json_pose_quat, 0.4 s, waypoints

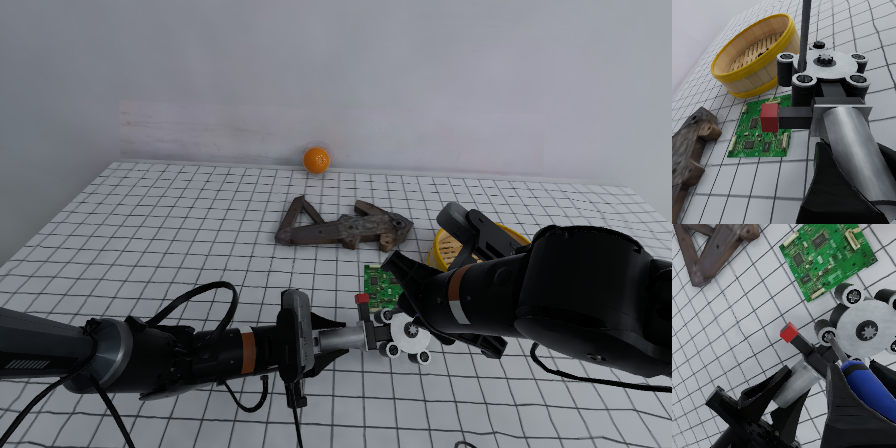R 233 -77 180, 45 17 -88, -48 -78 -40, 20. L 236 12 89, 34 -85 -39, -87 -14 -46, 29. Camera 23 30 512, 74 -2 -68, 1 -100 4
{"right": {"position": [0.233, -0.077, 0.180], "rotation": [0.155, -0.925, 0.290, -0.193], "gripper": 0.020}, "left": {"position": [0.236, 0.012, 0.089], "rotation": [0.179, 0.545, -0.630, 0.523], "gripper": 0.029}}

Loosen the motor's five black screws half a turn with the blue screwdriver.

{"right": {"position": [0.232, -0.076, 0.175], "rotation": [0.156, -0.923, 0.294, -0.192], "gripper": 0.000}, "left": {"position": [0.237, 0.013, 0.088], "rotation": [0.177, 0.550, -0.629, 0.520], "gripper": 0.000}}
